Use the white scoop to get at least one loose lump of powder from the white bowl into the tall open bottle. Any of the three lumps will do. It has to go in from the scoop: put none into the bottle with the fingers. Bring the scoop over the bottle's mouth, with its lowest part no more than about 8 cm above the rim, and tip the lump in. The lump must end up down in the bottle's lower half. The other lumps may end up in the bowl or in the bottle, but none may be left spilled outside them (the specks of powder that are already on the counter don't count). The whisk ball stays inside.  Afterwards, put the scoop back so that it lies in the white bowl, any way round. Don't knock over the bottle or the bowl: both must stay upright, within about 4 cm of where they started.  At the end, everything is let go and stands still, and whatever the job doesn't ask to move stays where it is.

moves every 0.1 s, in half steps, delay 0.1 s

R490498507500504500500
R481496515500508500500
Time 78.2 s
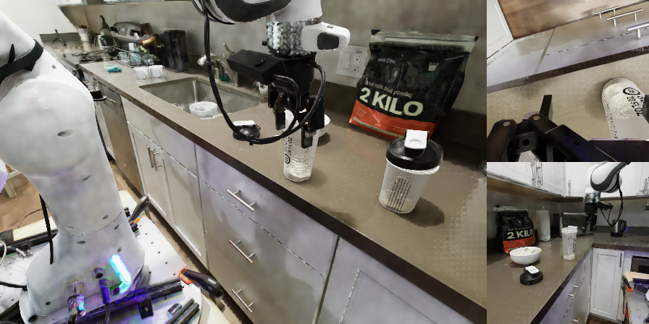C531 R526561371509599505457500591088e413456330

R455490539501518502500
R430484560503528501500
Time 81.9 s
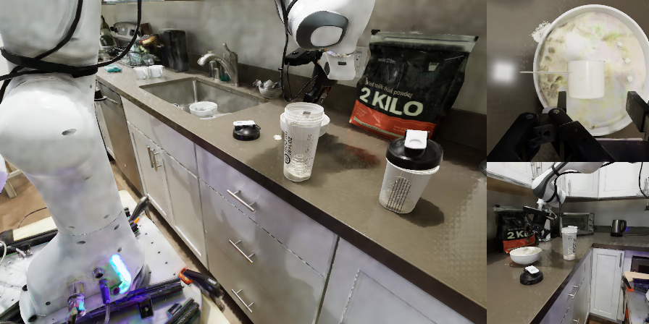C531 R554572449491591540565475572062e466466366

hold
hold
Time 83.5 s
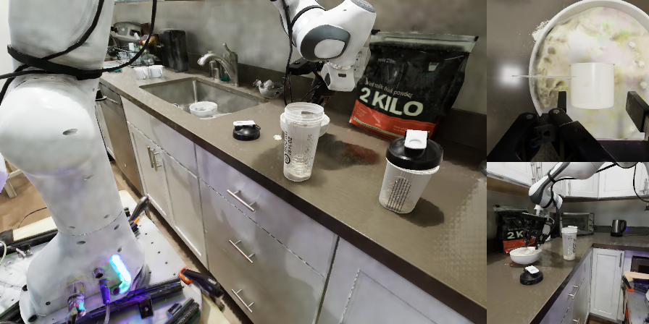C531 R553580451485592537564481574062e471470369

R493516499486500507500
R493514499488502507500
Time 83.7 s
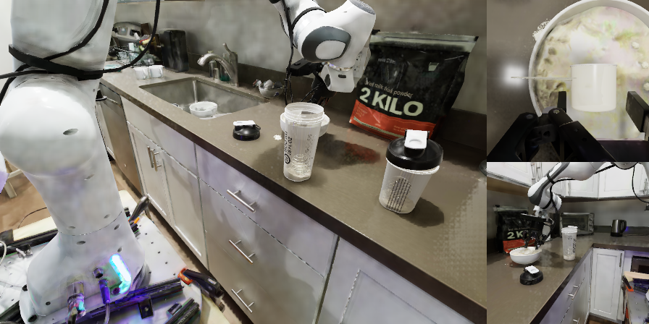C531 R553581451484592535564483575062e472471370

R492514497488502507500
R493510495489502506460
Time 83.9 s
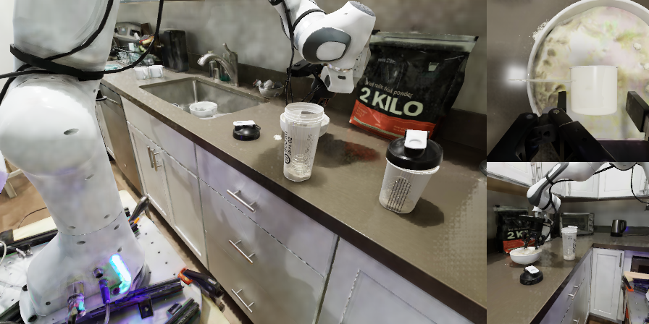C531 R553582452483592535565484575062e472472370

R493506495489500506460
R494502492490500503460
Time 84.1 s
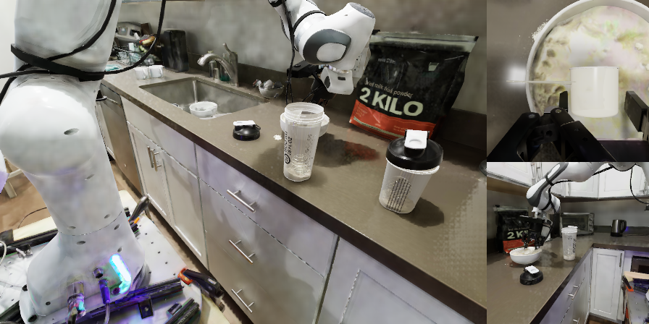C531 R553583452482592534565485575055e473472371

R494500492490502503460
R494500492492502502460
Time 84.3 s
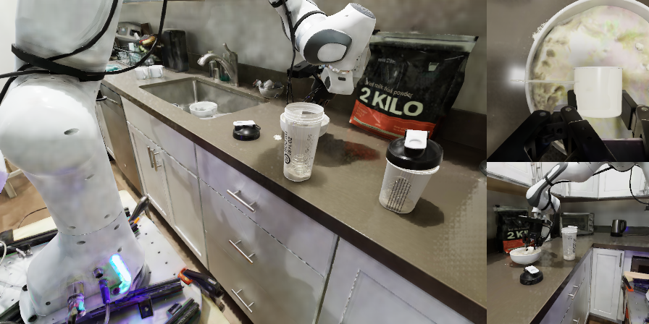C531 R553583452482592534565485575045e473473371

R494500492492502502460
R494500492492502502460
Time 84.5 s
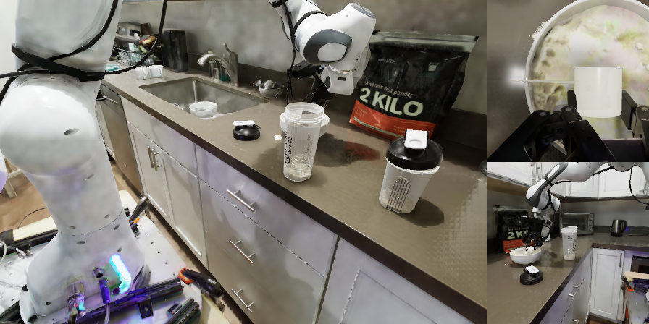C531 R553583452482592534565485575045e473473371

R494500492492502502490
R492500493492502502490
R492500493492502502490
R492500493492502502490
R492500493492502502490
R492500493492502502490
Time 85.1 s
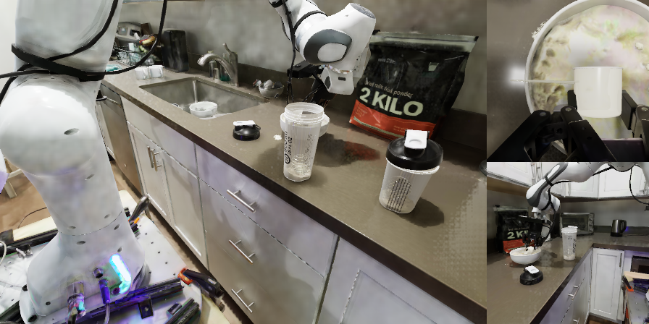C531 R553583452482592534565486575045e473473371

R492500493492500502490
R494500492495500503490
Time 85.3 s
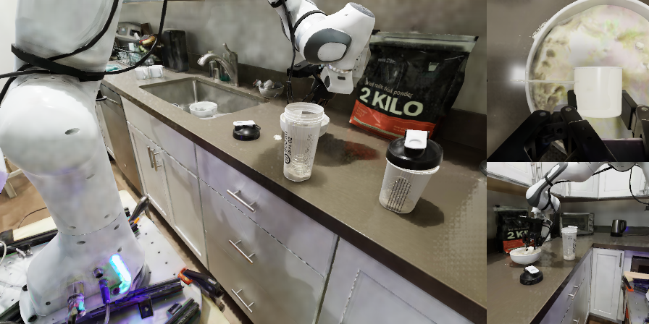C531 R553583452482593532565487575045e473473371

R494500494
R497500495
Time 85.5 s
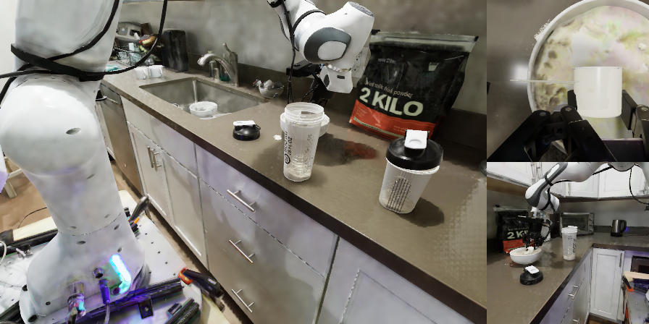C531 R552583452481593531565488575045e473473372

R497500495
R498500496
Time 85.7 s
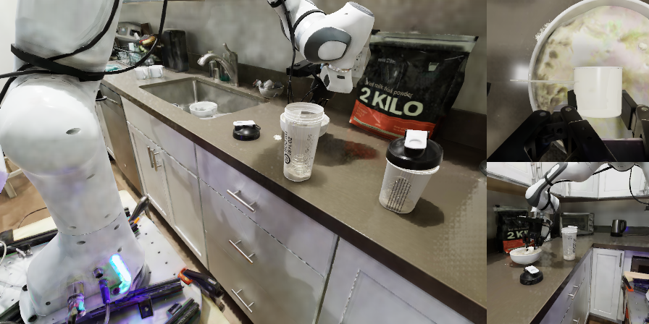C531 R552583452481593531565488575045e473473372

R498500496
R498500496
R498500496
R498500496
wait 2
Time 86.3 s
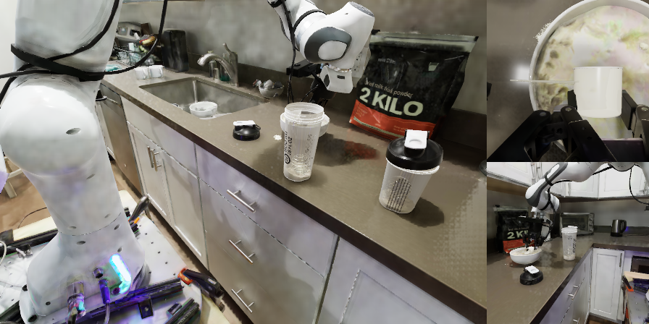C531 R552583451481593531565489575045e473473372

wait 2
R499494498501502497490
R499488498501504497490
R498472496504512495490
